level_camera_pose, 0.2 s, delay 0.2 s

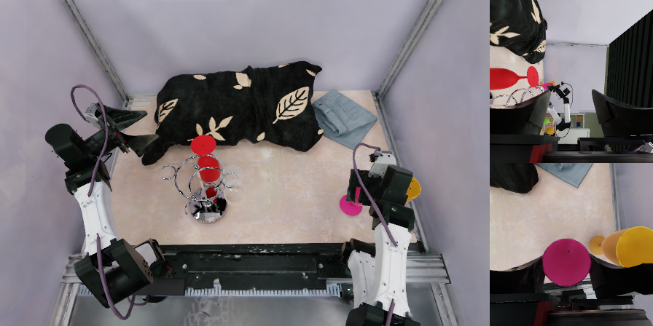R 347 814 363, 7 68 73, 100 0 -10, 81. L -277 575 451, 71 0 70, -1 -100 2, 88. Camera 959, -3 87 50, 100 3 0
R587704341507568573600500490081 L431644363571500570499400502088

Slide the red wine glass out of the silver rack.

R587704341507568573599501490089 L431644363571500570499400502089
